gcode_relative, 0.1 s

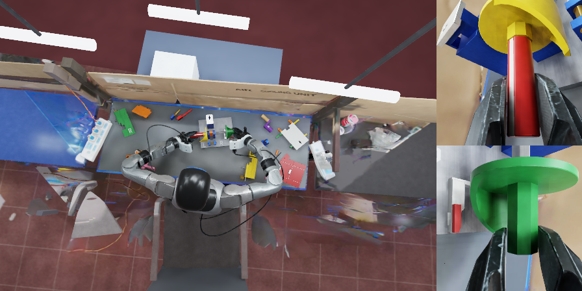R 323 -115 74, 49 65 -58, 66 17 74, 21. L 275 75 71, 56 -75 -35, -68 -18 -71, 19. Camera 55 -72 1270, 15 2 -99, 15 -99 0

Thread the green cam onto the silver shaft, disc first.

T1 G91 G1 X-0.7 Y2.3 Z-0.1 A0.0 B0.0 C0.0 S0.0
T2 G91 G1 X0.0 Y0.0 Z0.0 A0.0 B0.0 C0.0 S0.0
